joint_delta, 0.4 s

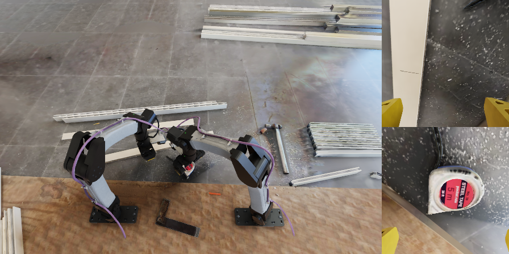R joints 53 112 85 -61 -1 9, 215 -10 72, -1 4 -100, 70 -71 -3, 92. L joints -22 101 69 -58 0 41, 287 196 68, 0 0 -100, -89 -46 0, 70. Camera -156 -41 910, 57 3 -82, 2 -100 -2

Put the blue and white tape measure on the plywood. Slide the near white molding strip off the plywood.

R482557546492510545501 L546568582483497653501
